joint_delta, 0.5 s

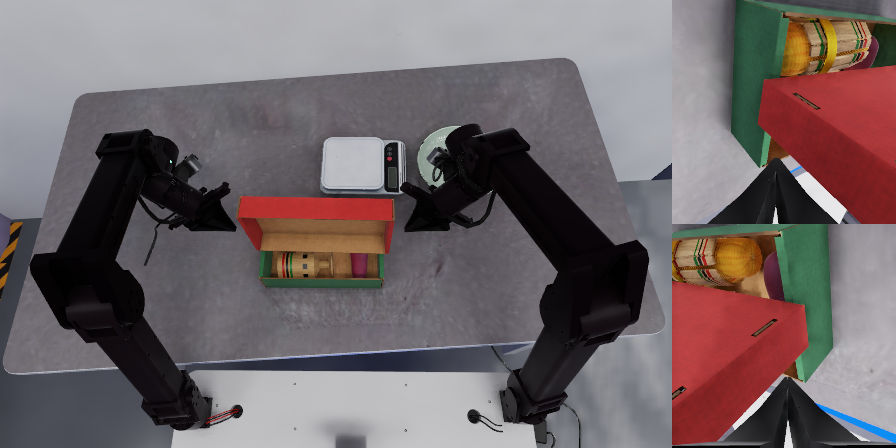R joints 14 107 88 -71 -39 21, 313 -119 147, -17 62 -76, -20 -78 -59, 0. L joints 4 112 97 -89 36 6, 328 227 145, -19 -61 -77, 11 -79 60, 0. Camera 0 -14 878, 41 4 -91, -2 -100 -5

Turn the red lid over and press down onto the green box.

R539502491557485566500 L450519524502516459500
